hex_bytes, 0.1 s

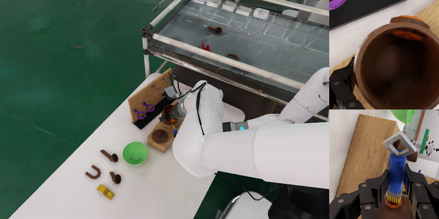R 61 847 498, -94 33 6, -34 -93 -12, 16. L 25 847 606, -23 87 44, 89 1 45, 86. Camera 928, 0 79 61, 100 0 0

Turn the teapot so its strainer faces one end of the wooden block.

82F8057F7800800800FE481C7FF7D98008008002A2
